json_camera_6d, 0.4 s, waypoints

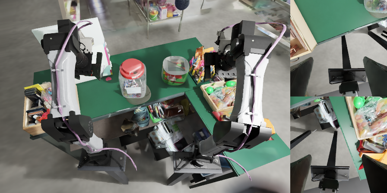R 297 -77 673, 0 10 100, 100 0 0, 87. L -244 -87 692, 2 12 99, 100 4 -2, 87. Camera 834, -1 -55 -84
{"right": {"position": [0.297, -0.077, 0.673], "rotation": [0.001, -0.995, 0.096, 1.000, 0.001, 0.004], "gripper": 0.087}, "left": {"position": [-0.244, -0.087, 0.692], "rotation": [0.044, -0.992, 0.121, 0.999, 0.041, -0.021], "gripper": 0.087}}

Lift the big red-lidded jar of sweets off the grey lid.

{"right": {"position": [0.283, -0.093, 0.690], "rotation": [-0.036, -0.998, 0.045, 0.997, -0.032, 0.077], "gripper": 0.068}, "left": {"position": [-0.240, -0.095, 0.703], "rotation": [0.043, -0.997, 0.067, 0.997, 0.039, -0.060], "gripper": 0.068}}
